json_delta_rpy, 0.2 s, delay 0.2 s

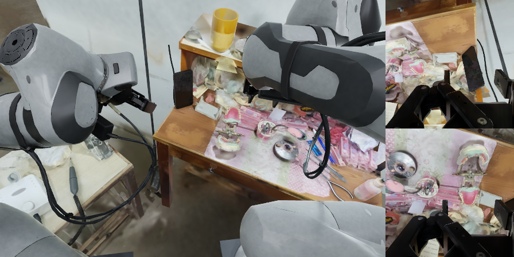R 359 -253 267, 21 -1 -98, 27 96 5, 63. L 392 66 253, 41 -42 -81, 69 72 -2, 62. Camera -68 20 736, 59 -12 -80, -12 -99 6

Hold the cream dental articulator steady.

{"right": {"position": {"x": 2.4, "y": 3.0, "z": -15.3}, "rotation": {"roll": 0.6, "pitch": 1.8, "yaw": -1.6}, "grip": 0.58}, "left": {"position": {"x": 4.8, "y": -21.9, "z": -14.7}, "rotation": {"roll": -0.2, "pitch": -1.2, "yaw": -5.3}, "grip": 0.58}}
